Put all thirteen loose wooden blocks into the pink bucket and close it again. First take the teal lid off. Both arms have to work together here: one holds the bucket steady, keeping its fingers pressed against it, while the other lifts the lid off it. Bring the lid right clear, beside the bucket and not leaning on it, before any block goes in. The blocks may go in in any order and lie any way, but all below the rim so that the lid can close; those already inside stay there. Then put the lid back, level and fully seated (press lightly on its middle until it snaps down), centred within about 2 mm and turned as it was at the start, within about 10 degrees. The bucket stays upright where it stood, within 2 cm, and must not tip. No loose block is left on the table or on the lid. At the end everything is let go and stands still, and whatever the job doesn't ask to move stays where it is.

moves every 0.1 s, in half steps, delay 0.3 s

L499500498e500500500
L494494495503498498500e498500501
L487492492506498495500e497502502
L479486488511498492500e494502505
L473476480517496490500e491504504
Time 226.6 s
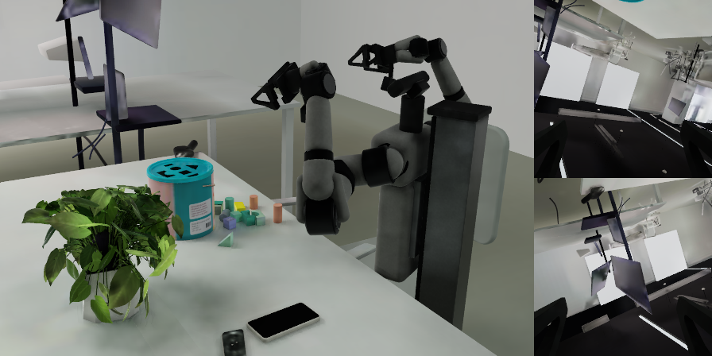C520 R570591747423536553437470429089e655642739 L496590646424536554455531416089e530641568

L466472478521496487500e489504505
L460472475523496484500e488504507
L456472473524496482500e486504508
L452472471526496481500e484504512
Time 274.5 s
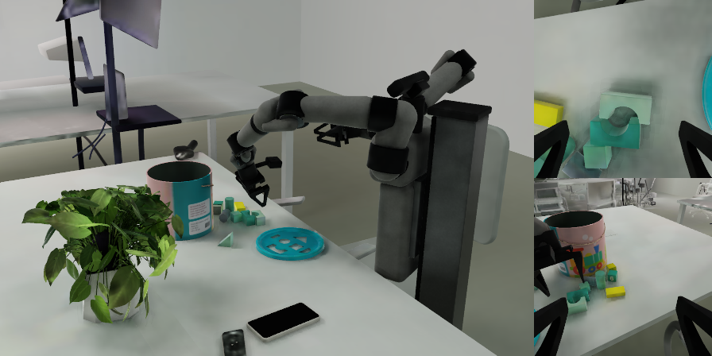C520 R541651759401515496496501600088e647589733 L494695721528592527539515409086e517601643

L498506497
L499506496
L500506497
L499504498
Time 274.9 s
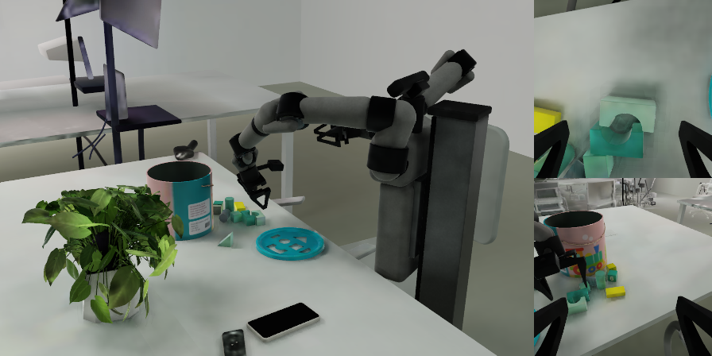C520 R541651759401515496496501600088e647589733 L494697723527593526538515409086e518602645

hold
L502504499
L503504500
hold
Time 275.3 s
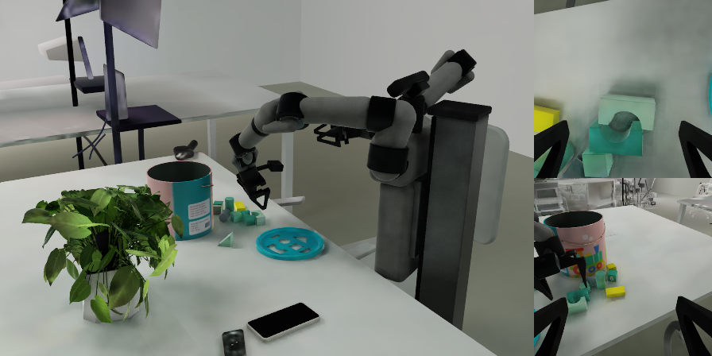C520 R541651759401515496496501600088e647589733 L494697722527593525538514408086e518602645

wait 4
L500522500500498500500
L502546499499496498500
L507562502
L510562510500498500500
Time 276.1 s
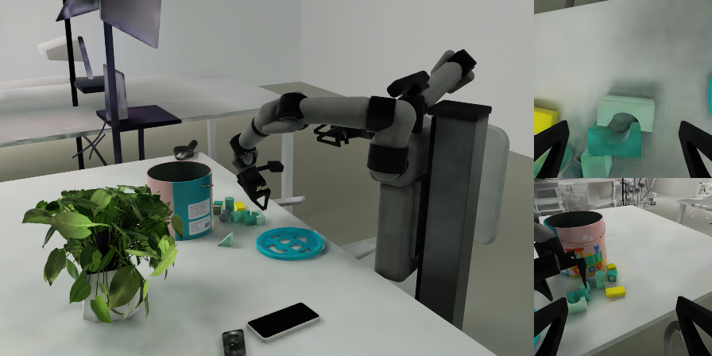C520 R541651759401515496496501600088e647589733 L494698722527593525538514409086e517603645

L511542515
L510526510
L498512504
L494506502
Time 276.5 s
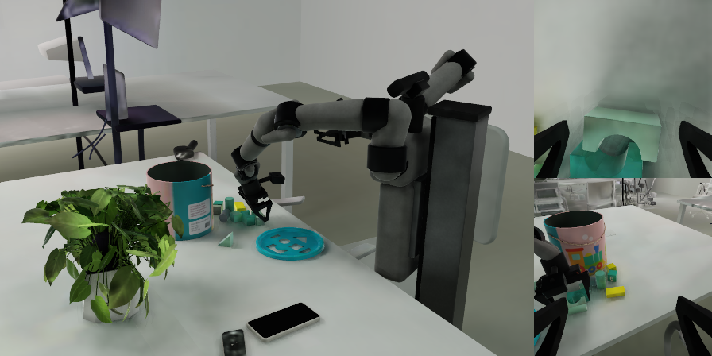C520 R541651759401515496496501600088e647589733 L496709724527593525539514409086e516609648

L494504499500498500460
L497502500500500500460
L496500501501500502474
L496498501501500502486
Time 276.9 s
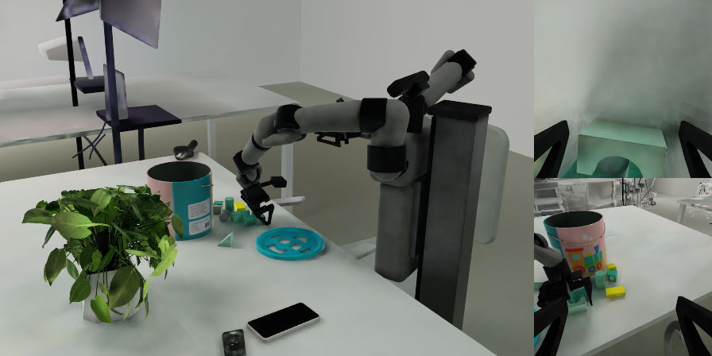C520 R541651759401515496496501600088e647589733 L497711724527593525539514409086e516611649

L497498500500500500486
L497498500500500500486
hold
hold
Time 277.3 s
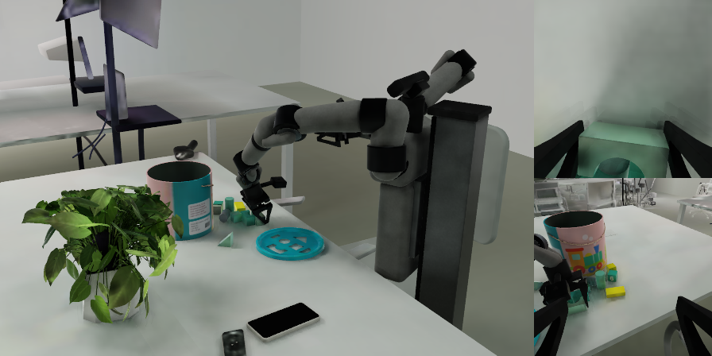C520 R541651759401515496496501600088e647589733 L497712725527593526539514409062e516611649

hold
L496470498
L492442496
L475400496503498500490
L464380494
L450370502508480504490
L443372507510464507490
